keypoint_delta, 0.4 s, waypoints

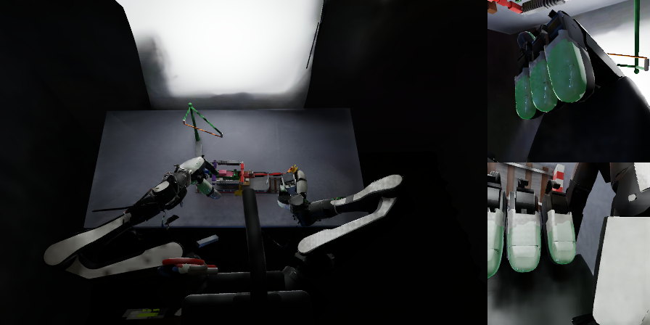R 243 1050 491, 59 5 80, 29 -95 -15, 15, tips 31 86 67, 35 47 73, 15 70 -3, 30 67 -19, 44 66 -31. L -80 972 415, 69 72 -11, -12 26 96, 84, tips 2 -131 86, 3 -22 91, 16 -80 19, 36 -79 13, 54 -79 7. Camera 1203, 2 89 46, 100 -2 0

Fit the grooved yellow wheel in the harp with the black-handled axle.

R471492516548499456538526460t500500500i500500500 L500500500500501505501499495i500499500r500500500
